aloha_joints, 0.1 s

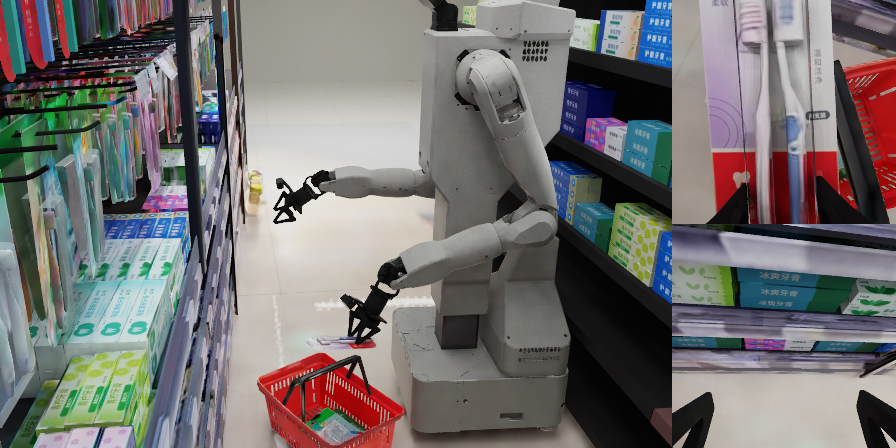R joints 5 -8 -1 97 1 -39 -1, 603 -293 619, 80 -10 -60, -1 -99 15, 89. L joints -25 2 1 -96 24 33 -24, 375 279 434, 52 20 -83, 38 -92 2, 40. Torso joints -450. Base. Head 0 43. Camera 554 1993 1414, -7 -94 -34, -100 7 0
[-0.443, 0.034, 0.018, -1.684, 0.425, 0.577, -0.416, 0.45, 0.090, -0.137, -0.010, 1.701, 0.012, -0.689, -0.015, 0.99, -0.450, 0.000, 0.000, 0.000, 0.000, 0.756]

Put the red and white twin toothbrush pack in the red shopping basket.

[-0.437, 0.035, 0.018, -1.626, 0.435, 0.573, -0.416, 0.40, 0.090, -0.137, -0.010, 1.701, 0.012, -0.689, -0.015, 0.99, -0.450, 0.000, 0.000, 0.000, 0.000, 0.759]
